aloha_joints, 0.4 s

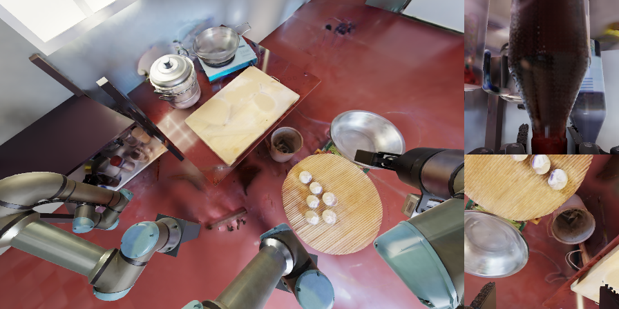R joints 45 -128 110 -96 -70 -41, 374 -365 606, 50 -2 -87, 0 100 -2, 87. L joints 162 -31 126 -259 -122 9, 185 850 198, 75 62 -25, -64 77 -1, 35. Camera 158 -78 1029, 34 17 -93, 22 -97 -10
[2.826, -0.533, 2.194, -4.522, -2.123, 0.157, 0.40, 0.783, -2.231, 1.921, -1.677, -1.229, -0.707, 1.00]

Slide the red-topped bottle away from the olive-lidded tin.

[2.959, -0.534, 2.057, -4.384, -2.140, 0.165, 0.10, 0.783, -2.231, 1.921, -1.677, -1.229, -0.707, 1.00]
